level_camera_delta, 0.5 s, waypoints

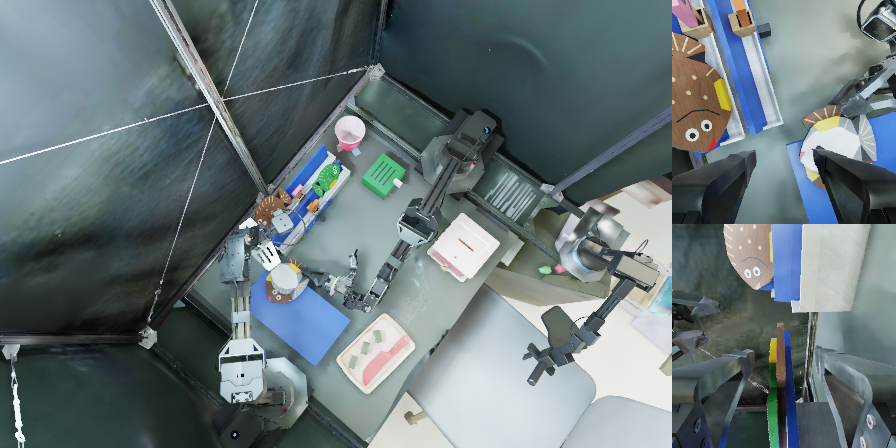R -105 1422 179, -86 2 51, 1 100 -2, 48. L -193 1318 231, 25 96 10, 57 -6 -82, 50. Camera 1511, -1 97 22, 100 1 0

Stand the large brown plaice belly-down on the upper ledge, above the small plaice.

R502496497501499501501 L513540458484517520501
